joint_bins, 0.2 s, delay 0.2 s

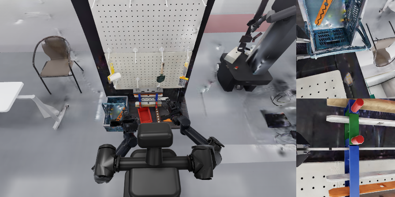R joints -21 -34 48 -84 48 13 -15, 594 -143 226, 93 37 -1, 2 0 100, 4. L joints 3 19 -34 -124 57 -39 75, 437 218 297, 80 38 -46, 55 -15 82, 21. Camera -156 18 1342, 57 1 -82, 0 -100 -1

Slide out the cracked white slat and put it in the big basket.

129 117 123 133 121 116 122 0 127 132 120 128 123 133 120 52
